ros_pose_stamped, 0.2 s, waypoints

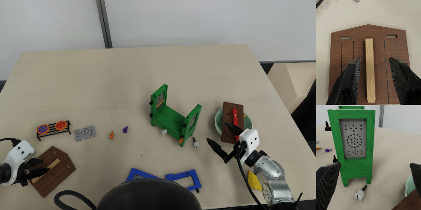R 350 -204 121, 77 64 -6, 64 -77 0, 82. L 280 332 51, 50 -45 -74, -66 -75 1, 35. Camera 19 2 671, 63 -3 -78, -2 -100 2
right_pose: {position: {x: 0.3503, y: -0.2043, z: 0.1212}, orientation: {x: -0.686, y: -0.246, z: -0.644, w: 0.232}}
right_gripper: {position: 0.0818}
left_pose: {position: {x: 0.2802, y: 0.3322, z: 0.0513}, orientation: {x: 0.874, y: -0.328, z: 0.335, w: 0.130}}
left_gripper: {position: 0.0352}

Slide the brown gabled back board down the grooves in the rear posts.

right_pose: {position: {x: 0.3499, y: -0.2037, z: 0.1220}, orientation: {x: -0.687, y: -0.245, z: -0.643, w: 0.231}}
right_gripper: {position: 0.0820}
left_pose: {position: {x: 0.2745, y: 0.3455, z: 0.0454}, orientation: {x: 0.883, y: -0.323, z: 0.320, w: 0.120}}
left_gripper: {position: 0.0359}
